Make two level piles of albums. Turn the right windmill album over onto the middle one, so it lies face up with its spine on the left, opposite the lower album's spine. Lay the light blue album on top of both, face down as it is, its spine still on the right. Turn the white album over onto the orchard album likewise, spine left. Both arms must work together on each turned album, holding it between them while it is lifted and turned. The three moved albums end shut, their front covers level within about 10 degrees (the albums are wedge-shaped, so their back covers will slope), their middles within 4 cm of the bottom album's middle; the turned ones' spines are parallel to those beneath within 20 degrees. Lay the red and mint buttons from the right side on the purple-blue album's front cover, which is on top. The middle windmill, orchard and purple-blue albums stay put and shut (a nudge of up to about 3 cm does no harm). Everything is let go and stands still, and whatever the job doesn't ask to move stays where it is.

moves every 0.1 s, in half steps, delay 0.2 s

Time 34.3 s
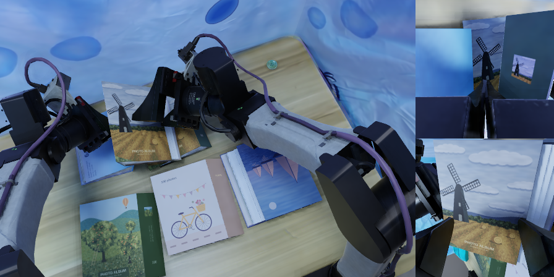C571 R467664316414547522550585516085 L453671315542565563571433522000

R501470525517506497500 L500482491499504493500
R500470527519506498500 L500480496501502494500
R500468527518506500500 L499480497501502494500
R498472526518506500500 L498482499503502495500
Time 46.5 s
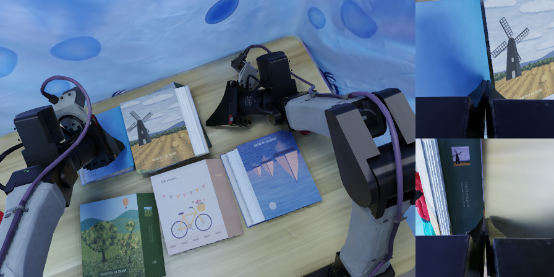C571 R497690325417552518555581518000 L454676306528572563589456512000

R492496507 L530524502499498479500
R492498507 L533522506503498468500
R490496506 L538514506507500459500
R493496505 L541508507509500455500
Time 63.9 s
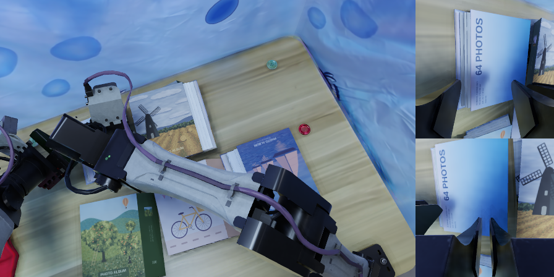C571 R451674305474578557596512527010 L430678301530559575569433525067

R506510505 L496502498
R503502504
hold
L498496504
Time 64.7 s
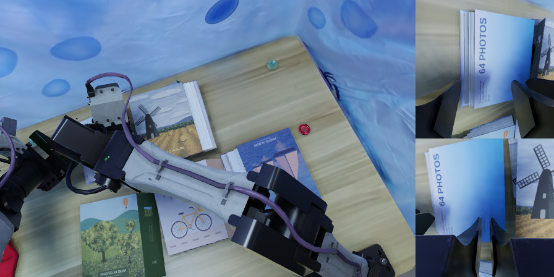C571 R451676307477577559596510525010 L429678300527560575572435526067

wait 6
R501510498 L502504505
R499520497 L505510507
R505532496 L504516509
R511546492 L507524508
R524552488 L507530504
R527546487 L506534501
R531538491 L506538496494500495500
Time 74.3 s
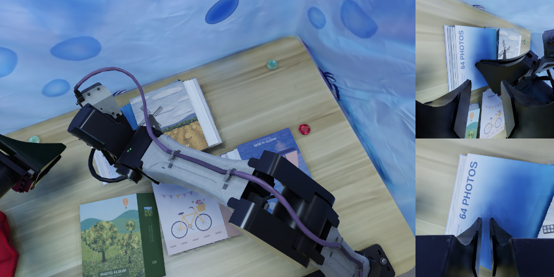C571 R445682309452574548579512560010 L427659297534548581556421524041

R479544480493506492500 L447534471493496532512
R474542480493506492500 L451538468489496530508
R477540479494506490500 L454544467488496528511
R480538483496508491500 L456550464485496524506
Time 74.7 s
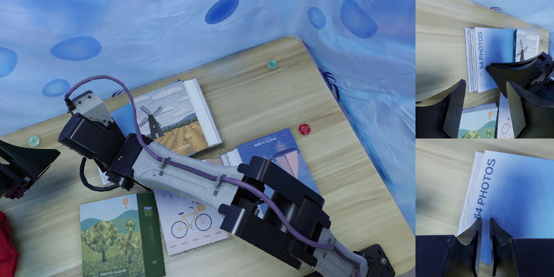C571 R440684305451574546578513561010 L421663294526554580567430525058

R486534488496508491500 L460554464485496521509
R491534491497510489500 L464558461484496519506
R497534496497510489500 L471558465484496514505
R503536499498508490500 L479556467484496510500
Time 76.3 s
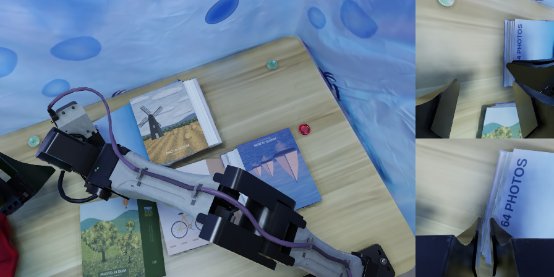C571 R433687301454576546580513559010 L414673287516565575576444532070

R510512498
R510512498
R508510497
R506508496
R505506498
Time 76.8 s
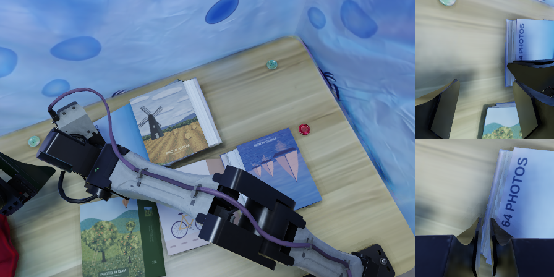C571 R434687301455576546580512558010 L413673287516565574576444532070

R504506500
R503506499
R503504499
R503504499
R503504499
R503504499
R503504499
R503504499
R496486494501498503500 L498496504496490494495
R492468489499498506500 L499494506491480487500
R485434486499498515500 L500492518480458474483
R477400484500498522500 L498490530472440463486
R491386482498500526500 L503484551469426455479
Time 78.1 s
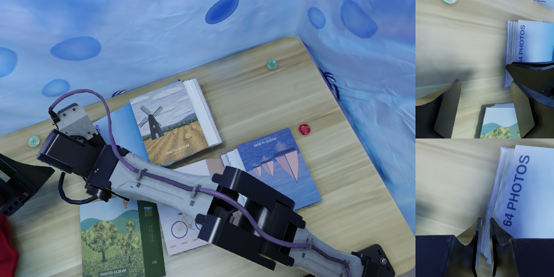C571 R434688300455576546580512558010 L413673287515566573572442538064

R505372482496500529500 L506486564469418451486
R517376480495500531500 L511498571468412448479
R518386482495500531500 L515506575467408445486
R518404487495502531500 L522506585471406447480
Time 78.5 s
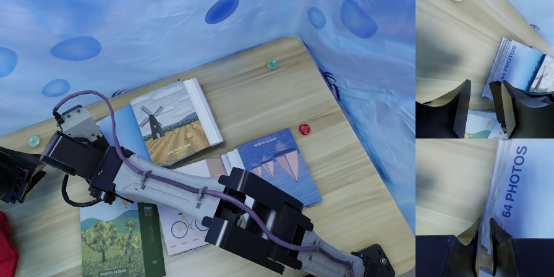C571 R438686298455578544581513558010 L415670295507574567545437564038

R511412492495502536500 L525502591477406448487
R511420492495502536500 L535508599481408450484
R512428490495502536500 L544516603483408451491
R509440491493502535495 L551548598481422459489
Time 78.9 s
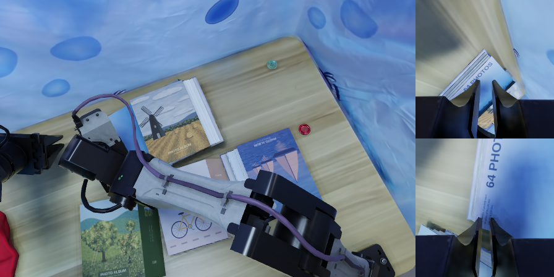C571 R447684294456579542582516556010 L421670309502581558500442581013

R510450489494502533500 L556576589480434465495
R496450494495502531494 L537578564484454478500
R474432502500500536500 L515566546490468488500
R448404509505500543500 L493530528496478498500
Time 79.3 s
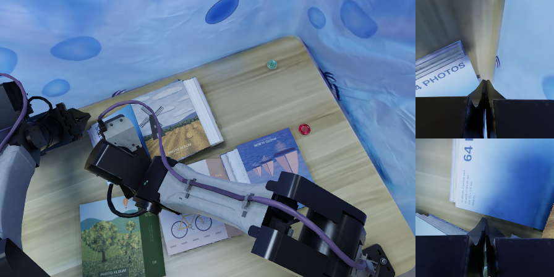C571 R457689290457582539583518552000 L432678324502586551464453581000

R445404510504498540500 L482502527504486502500
R445404510505498539500 L479492523506490505500
R447404511505498539500 L481494520504492505500
R447404511506498537500 L484496519504492505500
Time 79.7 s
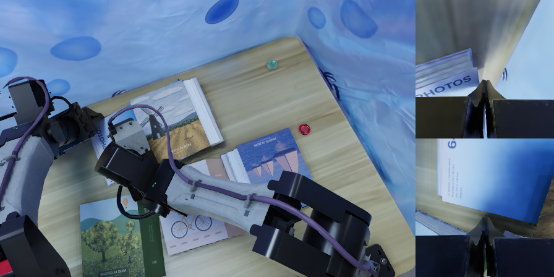C571 R459690290457582538583520551000 L435684326502589546456459580000

R447404511506498537500 L484496519504494505500
R452408511507498535500 L487498516504494505500
R458424512506498528500 L490502511
R470450510506500519500 L495502506
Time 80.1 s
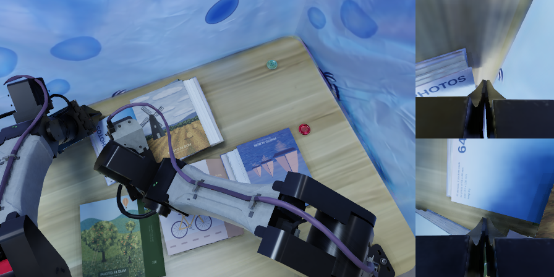C571 R456685290450578538581526552000 L433683328500588548455458578000

R483478507503500508500 L496502503
R491494504
R494496504
R494496504
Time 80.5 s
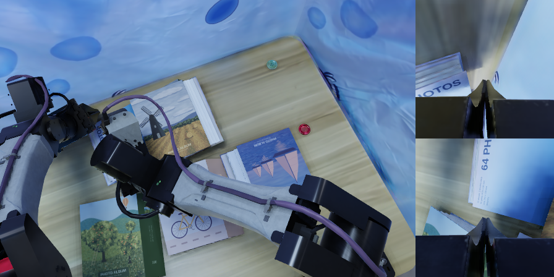C571 R453679291445573539579532552000 L432684328498588548454457577000

R496498503
hold
R503508499
R503508499
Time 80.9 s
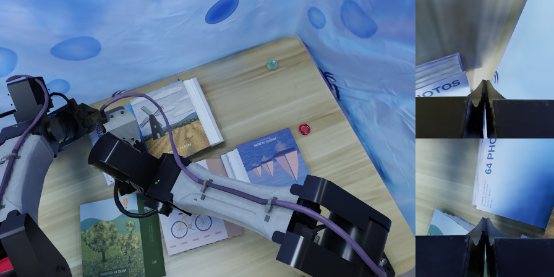C571 R451677291443572540579533553000 L432684329498588548454457577000

R503508499
R503508499
R503508499
R503508499
R503508499
R503508499
R503508499
R503508499
R510512494497500492500 L503502499
R518516491497502485500 L503504499
R529528488496502487500 L505506498498502499500
R541542485497502487500 L504510497
R541556490498502490500 L506514496496500498500
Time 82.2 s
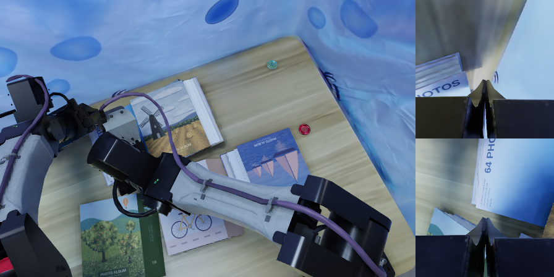C571 R452677291445574539579532552000 L432684329498588548454456577000

R537562494499502493500 L506516496495500497500
R518542505 L506516496
R504532513 L506514496
R503528517 L508510493
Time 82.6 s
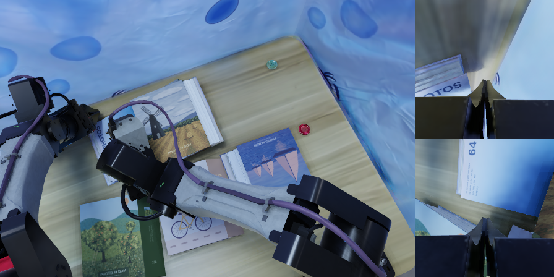C571 R457684289448577538581529552000 L432685328499588547454458578000

R505530516 L510510489
R502520519 L514522473
R494508521 L516536459
R484494528 L519544445
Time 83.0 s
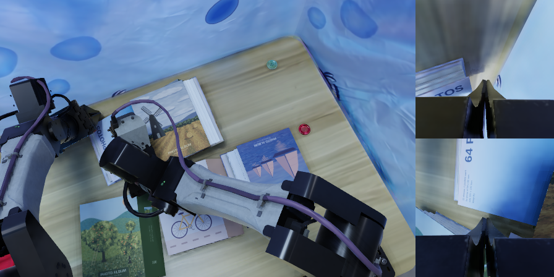C571 R456686291448576539581530551000 L432686328499588547454458578000

R480486530 L520538438
R476488526 L516536434488504496500
R470488523505500503500 L509538430480504494500
R460488520508500506500 L501538427474506494500
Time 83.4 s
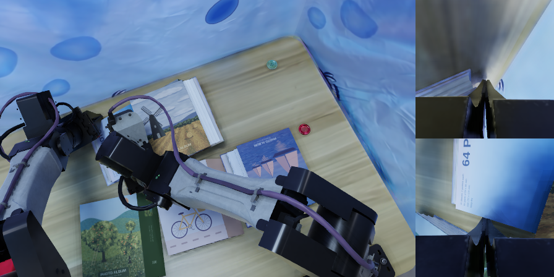C571 R455686292451579536582528551000 L432689328495583556454449572000

R452488516510502507500 L490540423474506494500
R441488510512502508500 L479540418474506494500
R436490508512504508500 L476540416472506493500
R441492506510506507500 L477540417472506493500
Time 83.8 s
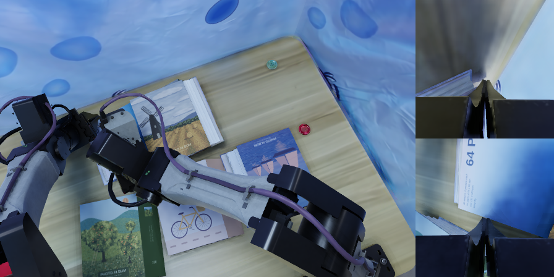C571 R451686292450580534581528552000 L429688327495582557454448572000

R448496505508508506500 L483540419473506491500
R464506500505506503500 L489534429477506493500
R471512492 L494530436479506492500
R480514490 L496530442479506494500
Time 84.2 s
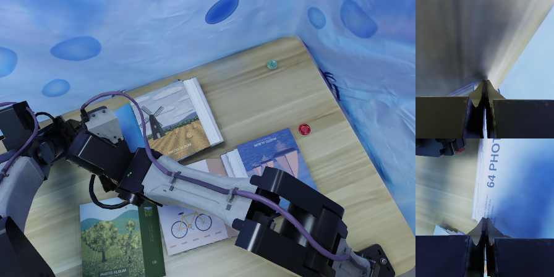C571 R442683293447576538580530552000 L423690322496584554454450573000

R488512492 L500530444479504494500
R498514495 L502530447479502494500
R502514496501504494500 L503530450480502494500
R503516495501502494500 L503530450480500494500
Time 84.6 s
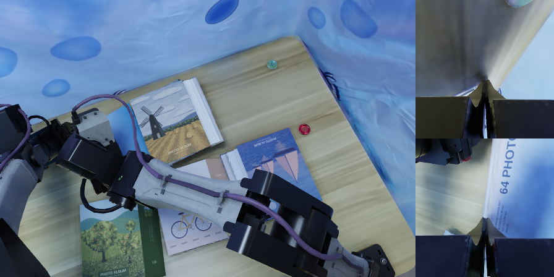C571 R439683292446575538580531552000 L422690321497584554455450574000

R503516495501502494500 L505530451480500494500
R505518494501502494500 L505530451480500494500
R505516494 L504530453479500496500
R505510496 L506530454479500496500
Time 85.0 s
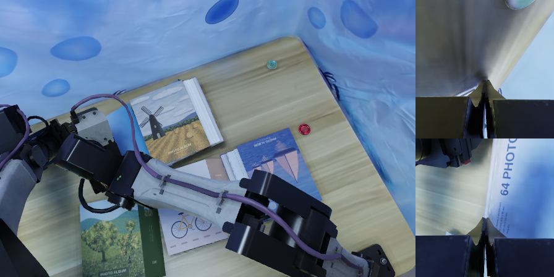C571 R438683292447575539580530552000 L421690321498584554455451574000

R504504500 L507530456479498496500
L507530456479498496500
L507530456479498496500
L507528456479498496500
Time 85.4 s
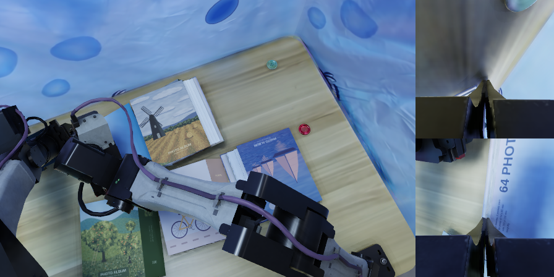C571 R439685292449576539581528551000 L421690321498584554455451575000

R510486498 L506492474488500496500
R517470497 L505454494498500499500
R542436501502498496514 L513410493506510510514
R562400507504498497506 L521366499517520520512
R588380516509496500505 L538362501526542538535
R604376529513496502500 L556380504533560550525
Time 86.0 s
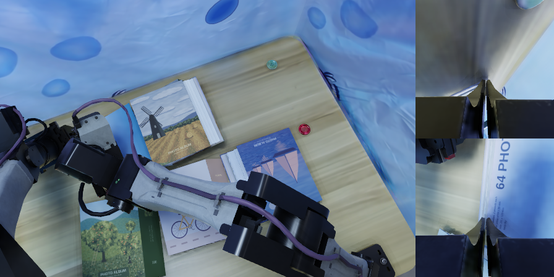C571 R442684291451578539582526551005 L422688318499586552456453577006

R627412538513494496505 L572424499528574559535
R634452537512492490505 L586454503528582564521
R638476532510488485505 L588456509531584567521
R635478531509486487500 L586440512539584569509
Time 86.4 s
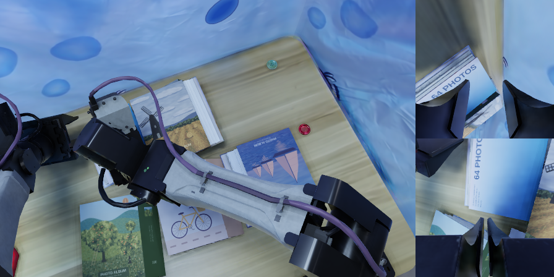C571 R456669296452576543583523551005 L429676315498581559488441580049

R623468531511484492500 L591426520544584572511
R617462530512484495500 L596422522547584571506
R587466519511484497500 L613424538550576561506
R561474509508484497500 L625428550551566551500
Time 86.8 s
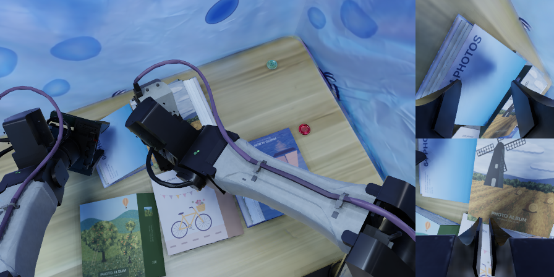C571 R478668303459579546584514552009 L443677311502577564537440571067

R531484496504484500500 L601444554542544533500
R519488489502486501500 L571456550533522519500
R513486488501490503500 L536460539526508511500
R509482491502492505500 L517466529521502506500
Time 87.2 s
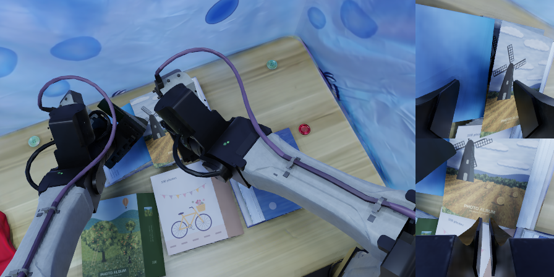C571 R487667306460579547583510555009 L462675314510568572569443544071

R509482491502492505500 L511470523518502505500
R509482491502492505500 L511470522517502502500
R505482494502494505500 L512472520517502502500
R502486496503496504500 L512472520517502502500
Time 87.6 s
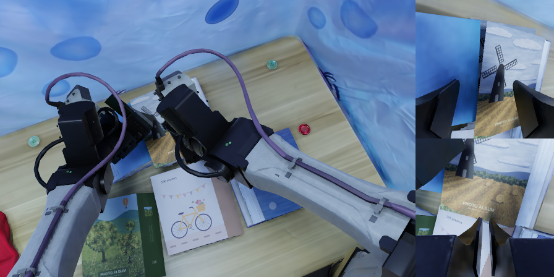C571 R488666305459579546582510557009 L462674316509567574571444543071

R499496497 L513472518515502501500
L510474516512502499500
L503478511509502500500
L501482507
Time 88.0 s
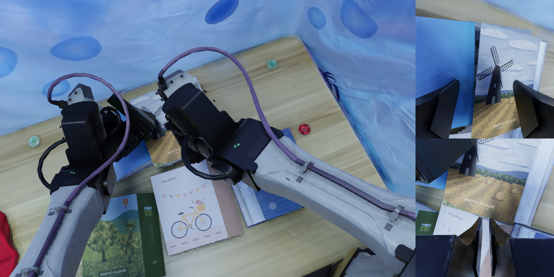C571 R488664305457578546581511558009 L464673317509564576572442540071

L500486504
L501488503
L500488500
L500490500
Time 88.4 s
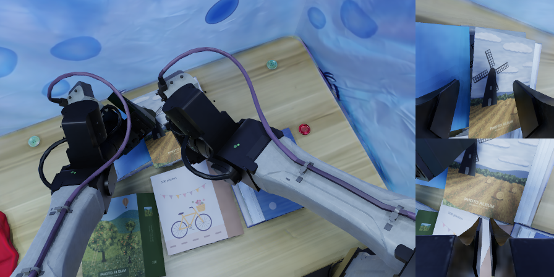C571 R488664305457578546580511558009 L464672318509563577572442539071

L500490500
L500492500
hold
hold
hold
